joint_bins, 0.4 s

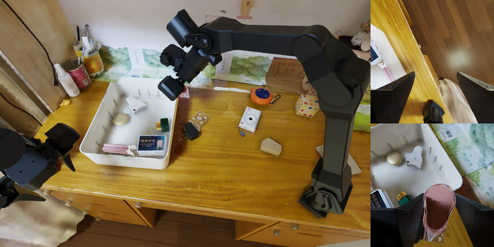R joints 4 117 100 -43 -4 -7, 279 28 134, 23 45 -86, 90 -44 1, 44. L joints -49 58 56 -72 0 0, -80 229 164, -11 -24 -97, -91 42 0, 70. Camera -186 -62 566, 59 8 -81, 13 -99 0

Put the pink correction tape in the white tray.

144 187 205 113 97 69 0 128 128 128 128 128 128 209
